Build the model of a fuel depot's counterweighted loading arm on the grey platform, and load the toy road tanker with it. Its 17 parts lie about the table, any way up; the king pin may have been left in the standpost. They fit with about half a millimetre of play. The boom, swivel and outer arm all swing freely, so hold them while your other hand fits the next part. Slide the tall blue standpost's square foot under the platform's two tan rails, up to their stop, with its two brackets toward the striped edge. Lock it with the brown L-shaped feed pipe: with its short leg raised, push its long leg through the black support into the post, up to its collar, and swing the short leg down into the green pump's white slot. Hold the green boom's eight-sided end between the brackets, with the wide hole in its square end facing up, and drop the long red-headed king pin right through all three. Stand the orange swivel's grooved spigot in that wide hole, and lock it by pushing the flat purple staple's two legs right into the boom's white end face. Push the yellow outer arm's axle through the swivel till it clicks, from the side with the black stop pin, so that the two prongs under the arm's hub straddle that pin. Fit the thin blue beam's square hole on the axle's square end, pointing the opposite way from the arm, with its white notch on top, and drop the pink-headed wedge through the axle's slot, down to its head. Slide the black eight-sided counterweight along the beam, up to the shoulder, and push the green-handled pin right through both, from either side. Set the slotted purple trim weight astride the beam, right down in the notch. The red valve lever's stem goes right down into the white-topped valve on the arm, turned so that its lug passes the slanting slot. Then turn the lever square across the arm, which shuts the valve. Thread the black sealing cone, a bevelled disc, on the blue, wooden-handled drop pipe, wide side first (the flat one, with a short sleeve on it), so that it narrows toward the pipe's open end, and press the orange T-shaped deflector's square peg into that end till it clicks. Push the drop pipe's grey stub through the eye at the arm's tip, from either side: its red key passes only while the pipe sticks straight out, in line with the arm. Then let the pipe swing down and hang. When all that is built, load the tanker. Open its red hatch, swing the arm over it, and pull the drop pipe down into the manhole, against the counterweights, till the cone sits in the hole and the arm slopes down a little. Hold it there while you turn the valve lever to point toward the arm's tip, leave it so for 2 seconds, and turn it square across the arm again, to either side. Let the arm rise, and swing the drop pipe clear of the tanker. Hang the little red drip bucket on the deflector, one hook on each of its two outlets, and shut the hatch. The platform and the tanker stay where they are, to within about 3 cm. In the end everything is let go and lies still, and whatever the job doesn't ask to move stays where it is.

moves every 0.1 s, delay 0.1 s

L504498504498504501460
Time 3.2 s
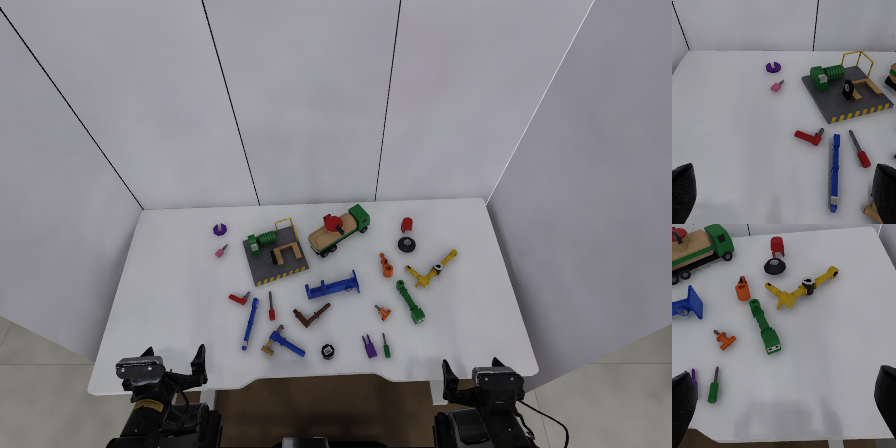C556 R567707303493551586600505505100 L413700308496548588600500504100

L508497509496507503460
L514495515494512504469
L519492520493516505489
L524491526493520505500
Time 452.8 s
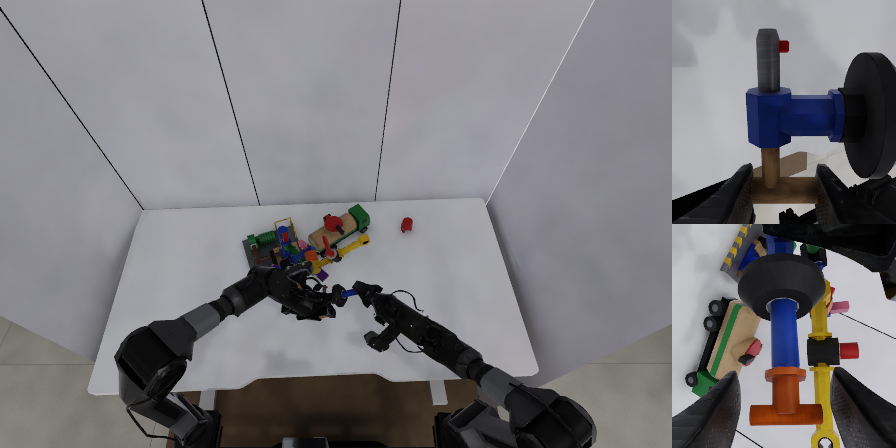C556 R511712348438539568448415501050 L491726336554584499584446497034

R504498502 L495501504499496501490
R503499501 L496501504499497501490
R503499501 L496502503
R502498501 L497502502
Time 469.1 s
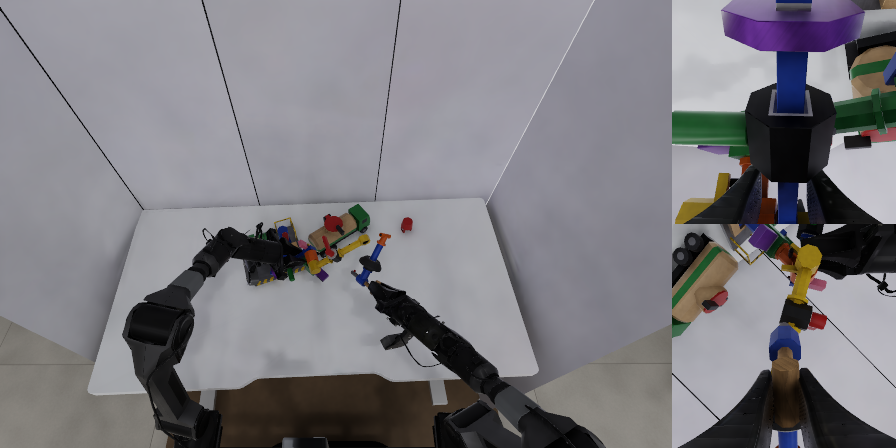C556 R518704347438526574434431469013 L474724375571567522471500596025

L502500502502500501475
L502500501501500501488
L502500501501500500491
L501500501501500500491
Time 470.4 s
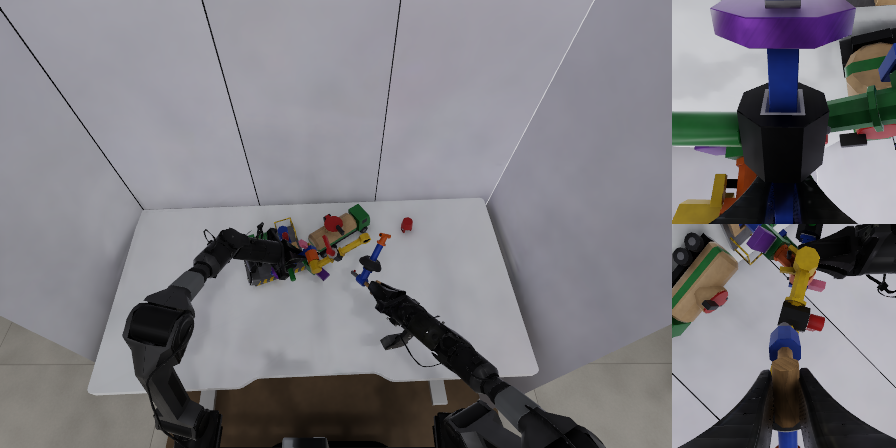C556 R518704347438526574434431469013 L473724375570567526468498595009

L486500488501492501491
L485500488500493501491
L484501488500493500491
L484501489500492500491
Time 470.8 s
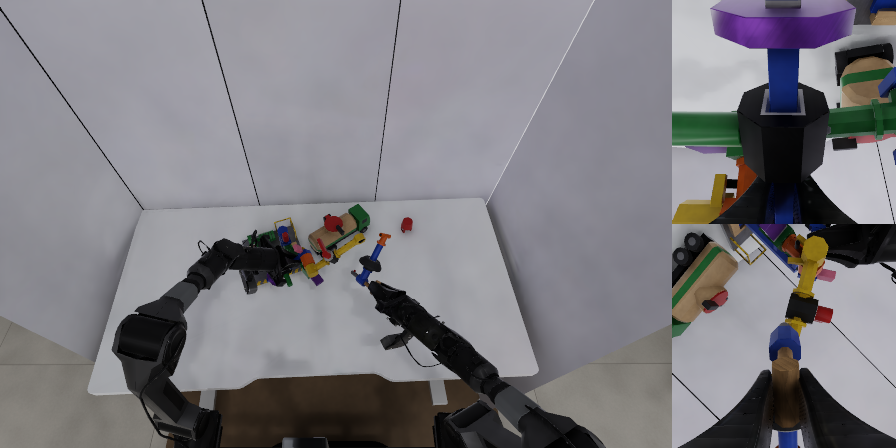C556 R518704347438526574434431469013 L470724371568567531461497592009

L484500489500492500491
R497498503500500504490 L483500490500492501491
R494496506501500507490 L483500490500493500491
R492494510502500510490 L483500491499492500491
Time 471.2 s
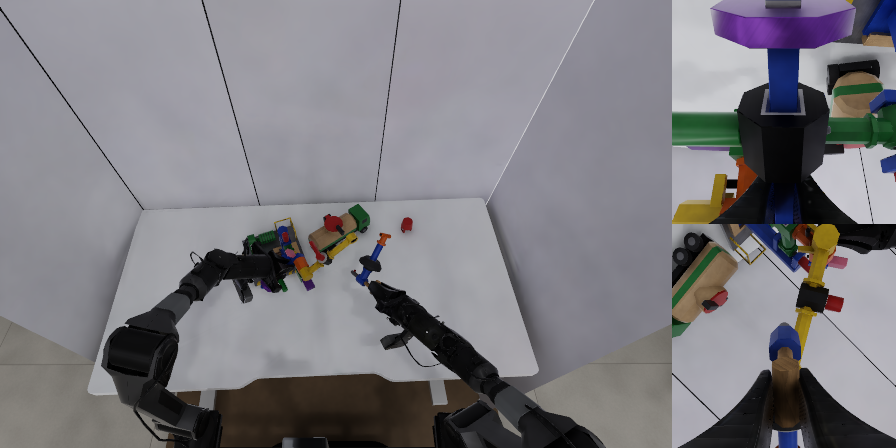C556 R518703347438525574436429470013 L466724368564567538452497588009

R492493512503501511490 L483500491499492500491
R492492513503501511490 L483500492500492500491
R493492513503502511490 L482501492500492500491
R493492514503502512490 L482501493499492500491
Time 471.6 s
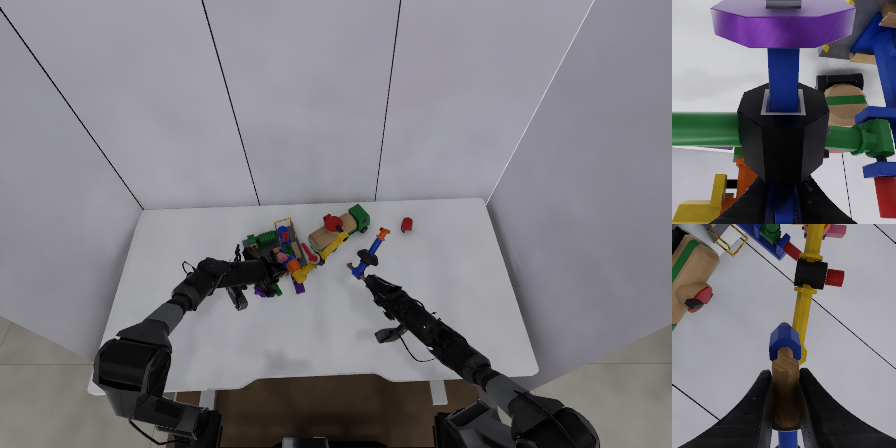C556 R516702351437517575444423470013 L461724365561566543444498583009

R493490515504502512490 L482500494499492500491
R491489516504501512490 L487500496499494500491
R490488516504501511490 L491500498500497500491
R491488513504501509490 L495500499
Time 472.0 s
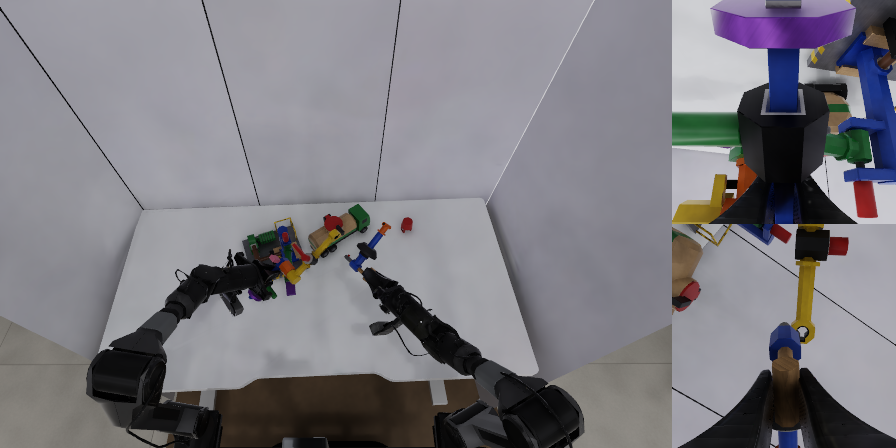C556 R514702355437510577451418471013 L458724364559566546440498580009

R492489511504501507490 L496500499
R492490510504500506490 L496500499
R492490510504500505490 L496500499
R492490510504500505490 L496500499
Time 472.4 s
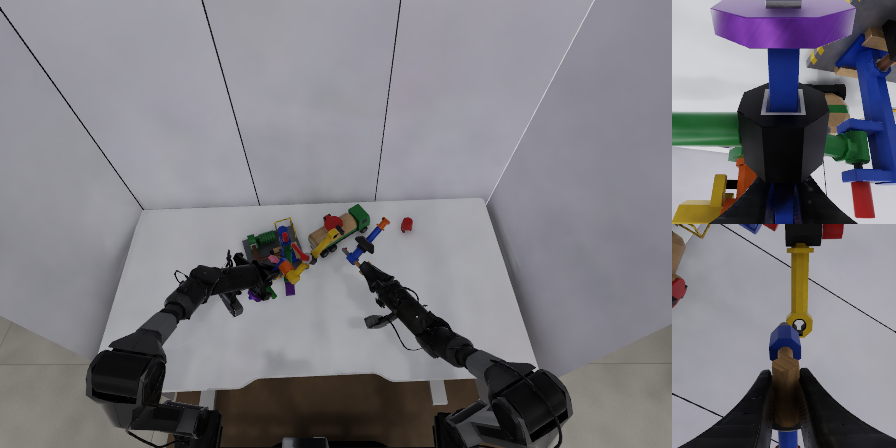C556 R513701359438505578457415471013 L457724364559566547439499579009

R492490509504500505490 L498500499
R492491509504500505490
R493491506504500504490
R495492504503500503490
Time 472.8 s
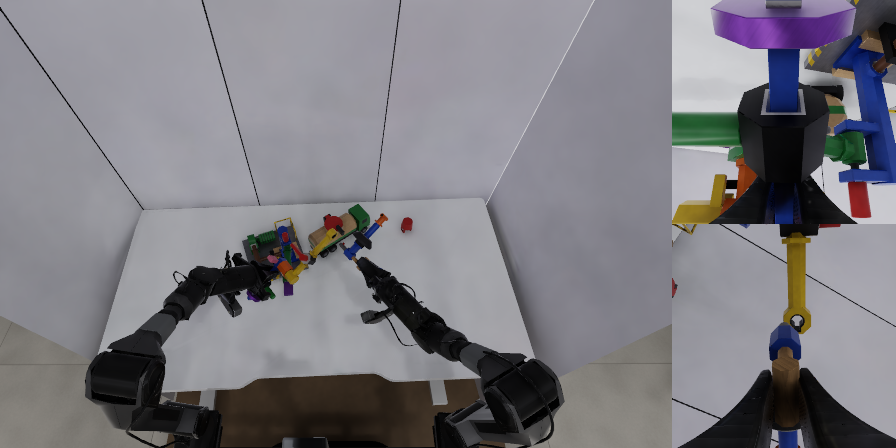C556 R511700362439501579460413470013 L457724364558566547438498579009

R496492502503500502490
R497493502503500501490
R497493502503499501490
R497493501503499501490
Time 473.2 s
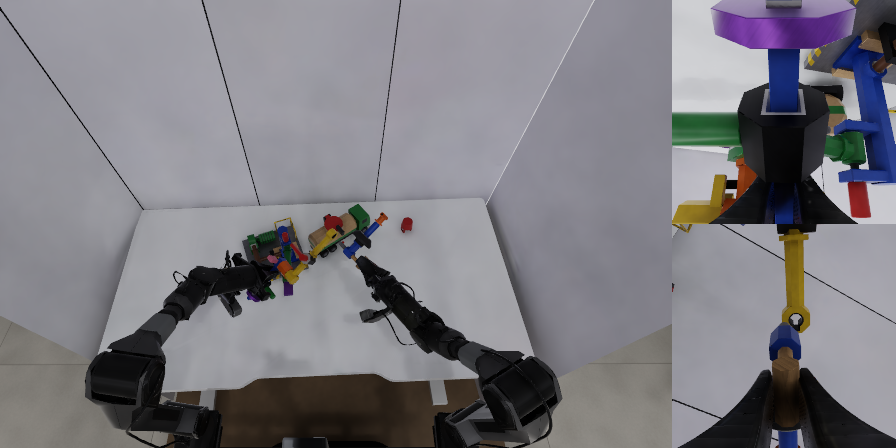C556 R511700362439501579460413470013 L457724364558566547438498579009

R497494501
R498496500
R498498500
hold
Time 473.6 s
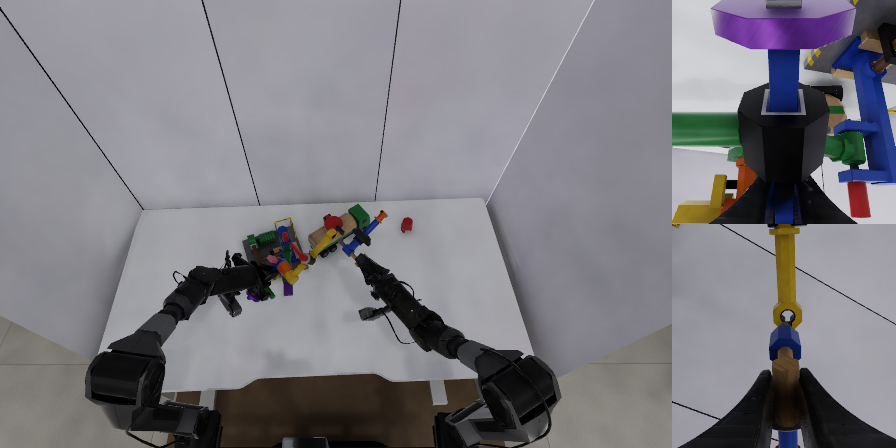C556 R511698363439498579462413469013 L457724364558566547438498579009

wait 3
R497500501
R495500502500500498490
R495500502
R496501504
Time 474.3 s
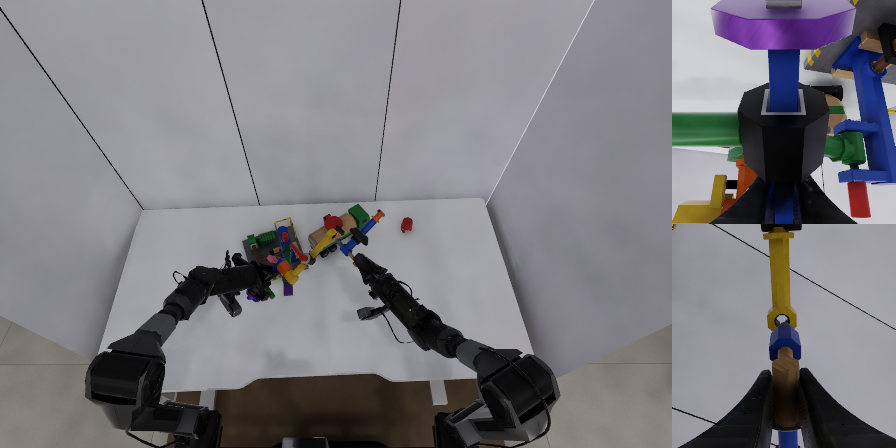C556 R509698363438498578462414467013 L456724364558566547438498579009

R497503506
R499504505
R500504504
R501504502
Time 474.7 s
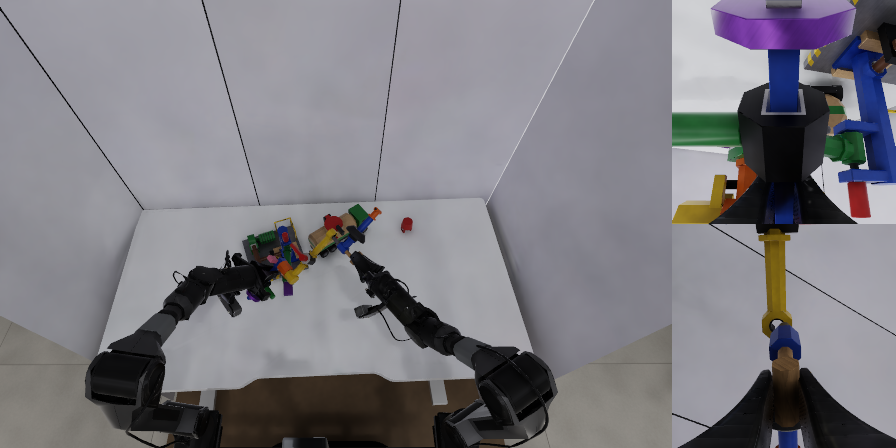C556 R508697364437498578461415466013 L456724364558566547438498579009

R502504502
R502503502
R502503502
R502503502
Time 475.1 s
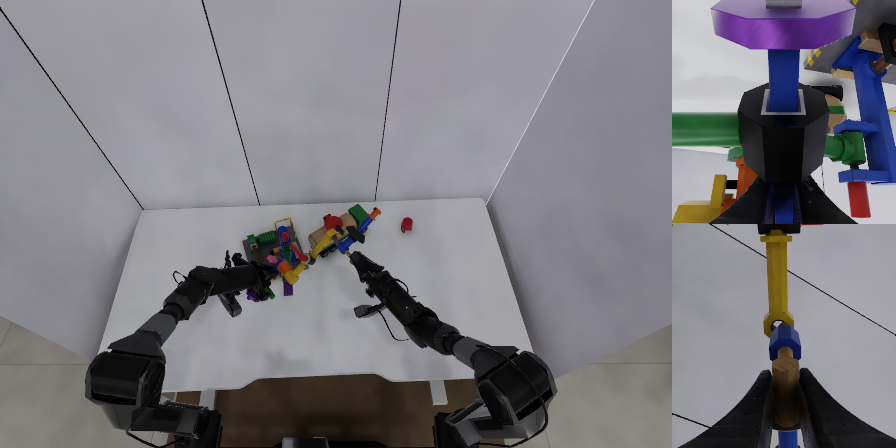C556 R508698364438499578460414467013 L456724364558566547438498579010

R502501501
hold
hold
hold
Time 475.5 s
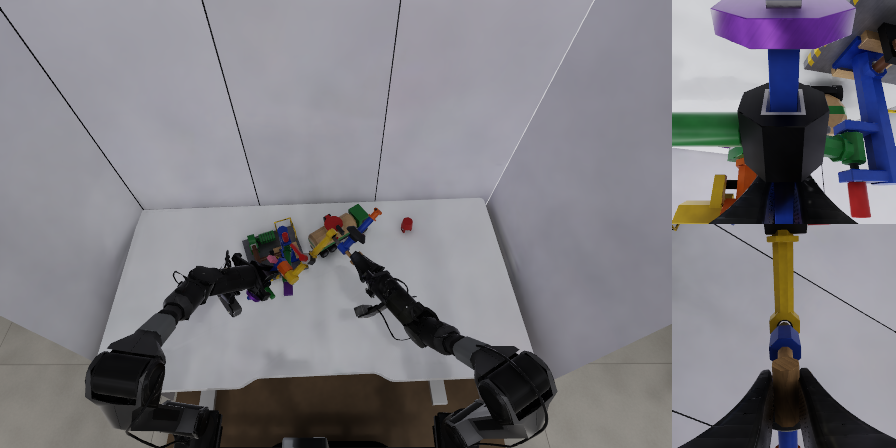C556 R508698364438500579460414468013 L456724364558566547439498579010

hold
hold
R500499501
R500499502
R500499502
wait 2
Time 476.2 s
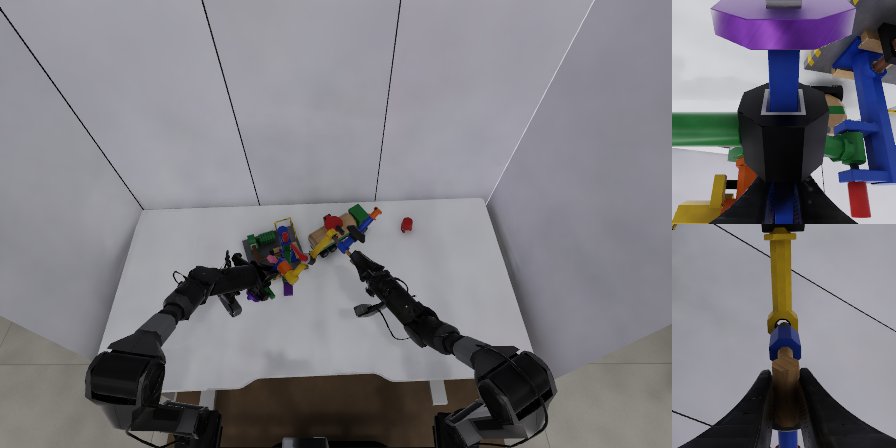C556 R508698364438499579460414468013 L457724364558566547439498579010

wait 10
R499500501
hold
R499500502
R498500502
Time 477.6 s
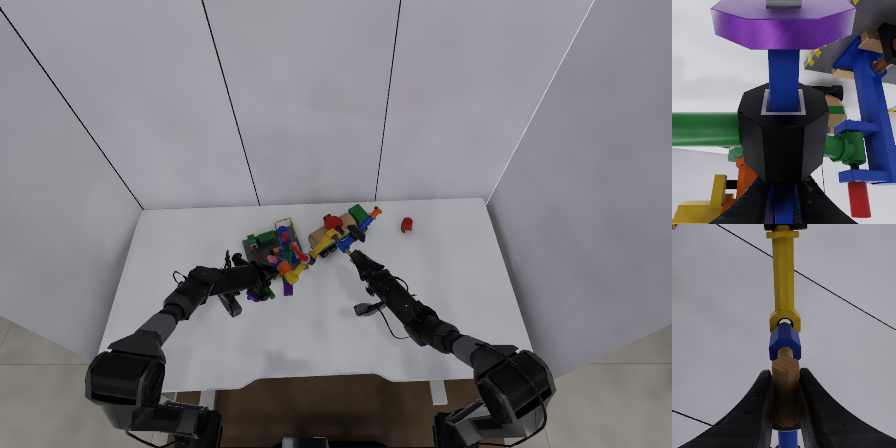C556 R508698365438499579460414468013 L457724364558566547439498579010

R497500502
R497500502
R496500503
R496500504
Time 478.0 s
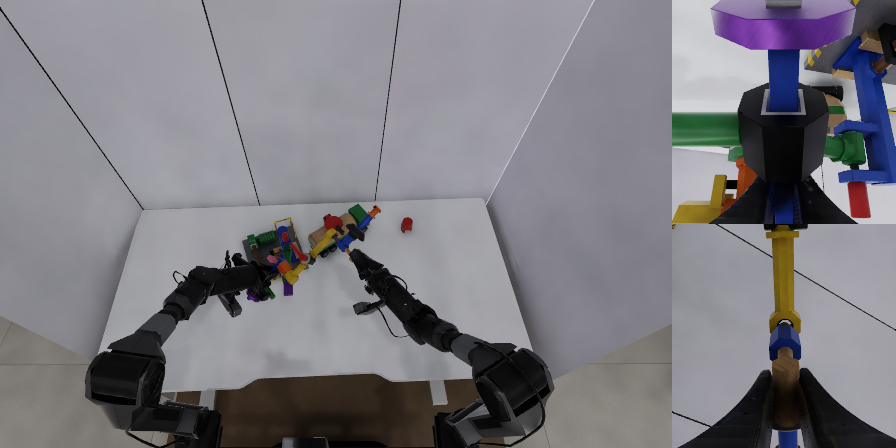C556 R507698366438499579460414468013 L457724364558566547438498579010

R496500505
R496500505
R495501505
R495501505
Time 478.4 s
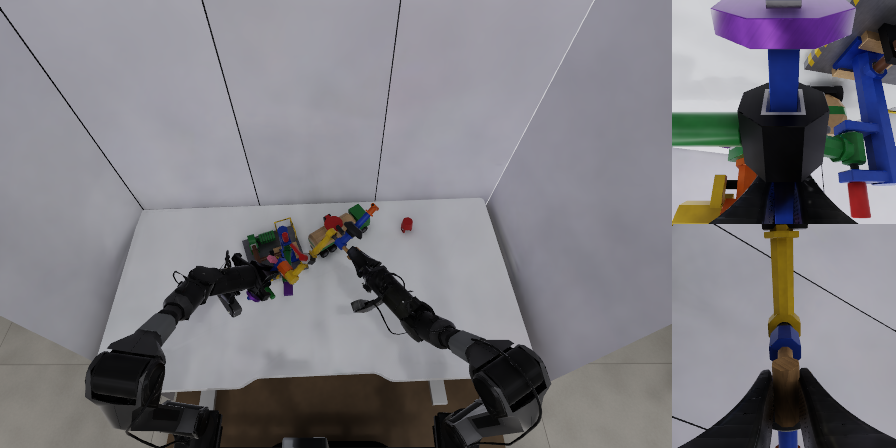C556 R506698367438499578460414468013 L457724364558566547438498579010

R496500506
R496500506
R496500506
R496500506
